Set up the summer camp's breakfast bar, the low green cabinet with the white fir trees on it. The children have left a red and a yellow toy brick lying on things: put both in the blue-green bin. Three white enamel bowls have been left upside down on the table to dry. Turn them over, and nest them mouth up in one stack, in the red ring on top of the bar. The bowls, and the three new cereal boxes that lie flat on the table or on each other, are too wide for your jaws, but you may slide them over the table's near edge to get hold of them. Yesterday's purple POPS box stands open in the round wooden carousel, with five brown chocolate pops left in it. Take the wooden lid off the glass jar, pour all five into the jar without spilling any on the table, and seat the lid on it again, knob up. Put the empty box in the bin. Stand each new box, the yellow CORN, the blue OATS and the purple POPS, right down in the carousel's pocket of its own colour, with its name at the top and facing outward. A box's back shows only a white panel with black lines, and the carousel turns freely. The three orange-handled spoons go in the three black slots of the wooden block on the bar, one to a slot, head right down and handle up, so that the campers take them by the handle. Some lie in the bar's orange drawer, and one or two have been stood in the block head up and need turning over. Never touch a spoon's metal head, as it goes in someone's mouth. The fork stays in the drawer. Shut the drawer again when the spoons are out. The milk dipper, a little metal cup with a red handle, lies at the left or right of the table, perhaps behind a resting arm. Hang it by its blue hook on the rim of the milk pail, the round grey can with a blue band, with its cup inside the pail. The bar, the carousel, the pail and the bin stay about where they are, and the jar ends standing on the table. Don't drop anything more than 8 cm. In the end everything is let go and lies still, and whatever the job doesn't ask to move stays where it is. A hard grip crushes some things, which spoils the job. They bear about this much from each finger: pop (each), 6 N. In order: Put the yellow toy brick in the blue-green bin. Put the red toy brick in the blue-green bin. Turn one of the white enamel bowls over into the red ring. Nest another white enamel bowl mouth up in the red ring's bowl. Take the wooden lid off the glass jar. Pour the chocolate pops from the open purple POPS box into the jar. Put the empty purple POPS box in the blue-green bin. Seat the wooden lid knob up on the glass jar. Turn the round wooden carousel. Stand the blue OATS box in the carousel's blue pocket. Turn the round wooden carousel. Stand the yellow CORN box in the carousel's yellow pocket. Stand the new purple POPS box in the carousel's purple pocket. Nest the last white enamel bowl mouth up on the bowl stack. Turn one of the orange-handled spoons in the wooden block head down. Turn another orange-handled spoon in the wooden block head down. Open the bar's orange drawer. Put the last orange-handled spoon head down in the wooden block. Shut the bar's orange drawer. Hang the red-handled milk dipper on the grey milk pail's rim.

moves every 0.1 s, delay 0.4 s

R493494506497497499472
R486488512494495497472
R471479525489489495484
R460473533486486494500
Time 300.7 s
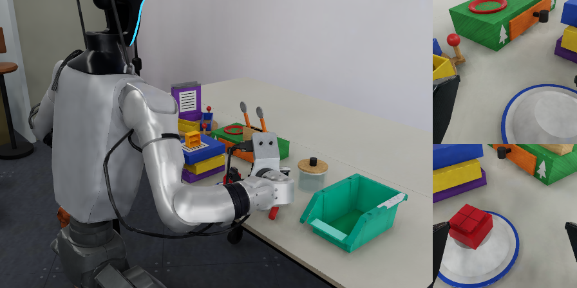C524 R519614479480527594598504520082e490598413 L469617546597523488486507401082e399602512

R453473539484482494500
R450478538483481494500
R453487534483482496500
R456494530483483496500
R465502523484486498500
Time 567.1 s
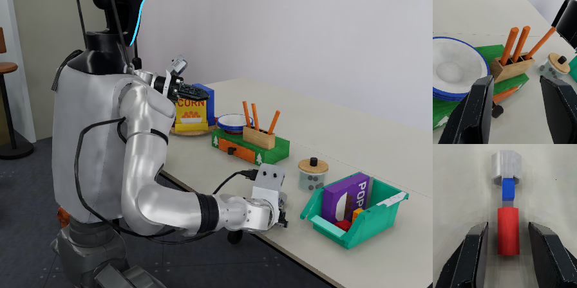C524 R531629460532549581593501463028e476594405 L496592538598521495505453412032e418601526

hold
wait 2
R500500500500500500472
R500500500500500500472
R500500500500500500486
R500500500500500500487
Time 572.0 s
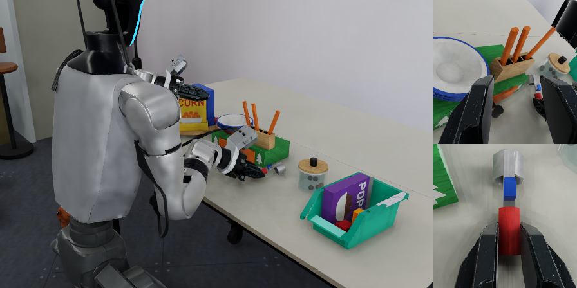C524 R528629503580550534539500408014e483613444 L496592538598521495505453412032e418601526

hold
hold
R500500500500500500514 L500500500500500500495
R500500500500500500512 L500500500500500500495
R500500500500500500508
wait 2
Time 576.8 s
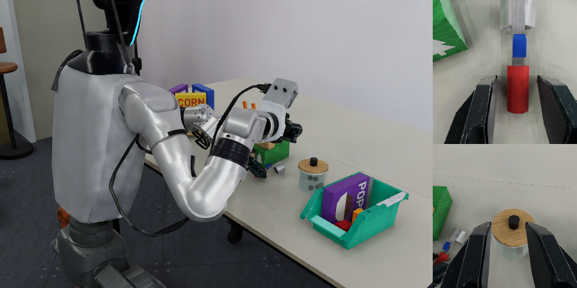C524 R542590479559535573577504436024e497596416 L529631504563574525537499407028e460597509

L501500501500500500472
L500500501500500500485
L500500500500500500487
L500500500500500500487
L500500500500500500487
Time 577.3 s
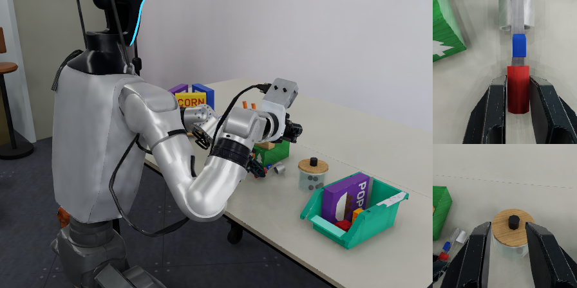C524 R542590479559535573577504436024e497596416 L529631504563574524537499407013e460596509

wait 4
L500488500
L500475500
L496467501501504499490
L492467502502507499490
L483473505506514498490
L477478507509520496490
L464479513515530496490
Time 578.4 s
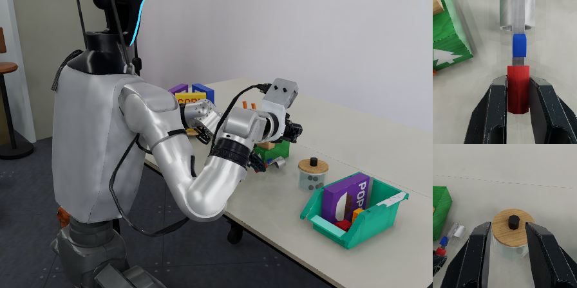C524 R542590479559535573577504436024e497596416 L529624505564573525536501407013e460596512

L454478517519537497490
L450479520521538500490
L452481518520535503490
L459483520518528505490e458458538
L464484523518522506490e459453530
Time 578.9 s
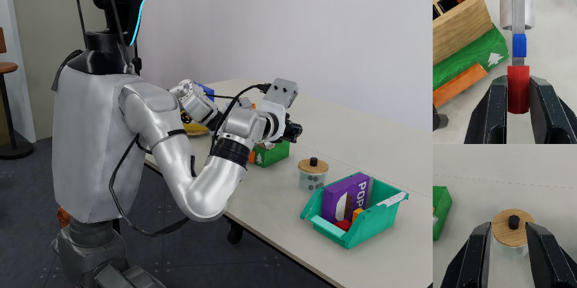C524 R542590479559535573577504436024e497596416 L517615513573566517506518402013e451593524

L468488519516520507490
L468491522516519509490
L467489529519518511490
L465488533521517512490
L460489538525517516490
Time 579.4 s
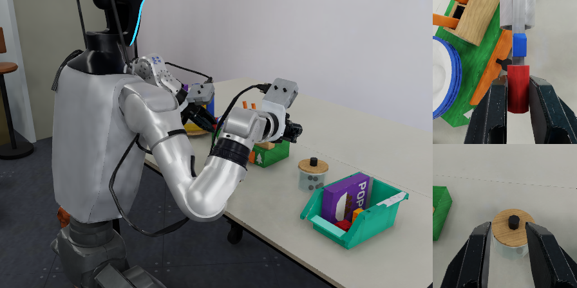C524 R542590479559535573577504436024e497596416 L497608523571571505463543417013e431577540

L458490540527518519490
L456489549532517522490
L454489556535516525490
L456487562538515525490
L457486566539514525490
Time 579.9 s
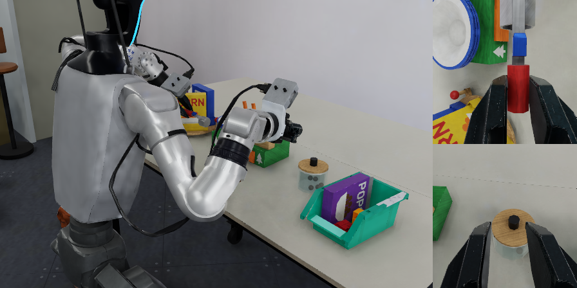C524 R542590479559535573577504436024e497596416 L480603538556582513434554448013e413559539

L463487563537511523490
L467487560534509521490
L471486559533507519490
L473485561533506518490
L477485560533505517490
